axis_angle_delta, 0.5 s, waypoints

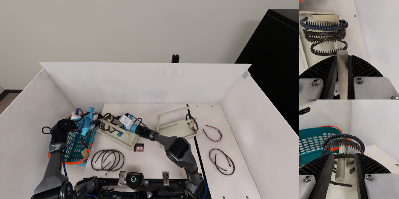R 363 198 164, 43 87 -25, 90 -43 5, 33. L 334 273 242, 63 -31 -72, 64 -31 70, 17. Camera -61 -38 923, 64 0 -77, 1 -100 1

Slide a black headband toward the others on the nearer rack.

right position: 2.3 -1.7 0.1; rotation: -0.19 -0.98 0.09 8.6; gripper: 2.1
left position: 0.0 0.0 0.0; rotation: -0.83 0.09 0.56 0.1; gripper: 0.0
